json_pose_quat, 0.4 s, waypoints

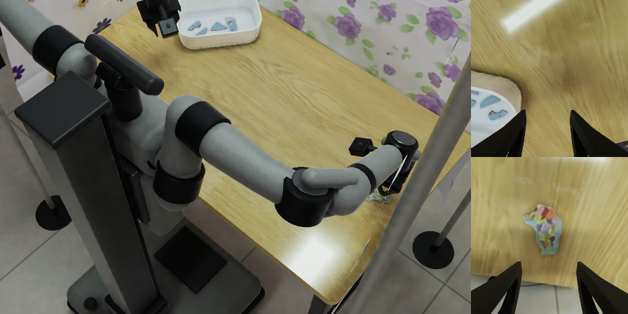R 409 -434 63, 0 -1 -100, 98 18 0, 49. L 364 270 134, 5 -2 -100, -88 47 -5, 40. Base. Camera -360 -637 1260, 41 37 -84, 67 -74 0
{"right": {"position": [0.409, -0.434, 0.063], "rotation": [0.004, 0.640, 0.768, -0.002], "gripper": 0.049}, "left": {"position": [0.364, 0.270, 0.134], "rotation": [0.014, -0.516, 0.856, -0.022], "gripper": 0.040}, "base": [0.000, 0.000, 0.000]}

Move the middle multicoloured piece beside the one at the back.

{"right": {"gripper": 0.050}, "left": {"position": [0.281, 0.258, 0.138], "rotation": [-0.001, -0.557, 0.830, -0.004], "gripper": 0.041}}
